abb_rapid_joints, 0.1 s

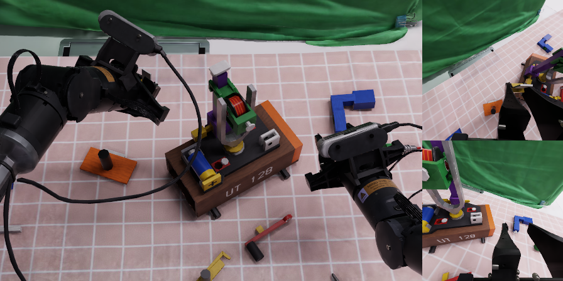R joints 17 96 -40 6 -28 -14, 425 -164 130, 87 24 -42, 33 -93 15, 46. L joints -18 102 -87 -12 38 23, 467 124 198, 58 -32 -75, -55 -83 -7, 21. Camera -1 14 861, 49 1 -87, 3 -100 0
T_ROB_R: MoveAbsJ [17.0,96.3,-39.6,6.0,-28.3,-14.1], vmax, fine, tool0;
T_ROB_R: g_MoveTo 45.7;
T_ROB_L: MoveAbsJ [-17.7,101.7,-86.7,-12.3,38.4,23.0], vmax, fine, tool0;
T_ROB_L: g_MoveTo 20.7;

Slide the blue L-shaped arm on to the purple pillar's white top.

T_ROB_R: MoveAbsJ [15.7,100.8,-35.7,8.4,-40.5,-14.4], vmax, fine, tool0;
T_ROB_R: g_MoveTo 46.0;
T_ROB_L: MoveAbsJ [-19.3,102.7,-91.9,-17.5,44.9,28.7], vmax, fine, tool0;
T_ROB_L: g_MoveTo 0.0;
